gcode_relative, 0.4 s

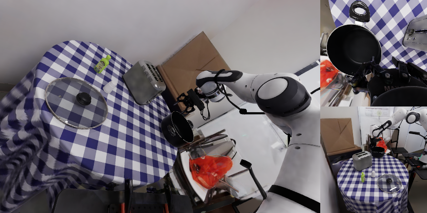R 672 -270 149, 0 0 -100, 73 68 0, 66. Camera 69 424 512, 64 -62 -45, -14 -67 73

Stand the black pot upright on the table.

G91 G1 X-0.2 Y-0.2 Z0.4 A0.0 B0.0 C0.0 S65.3
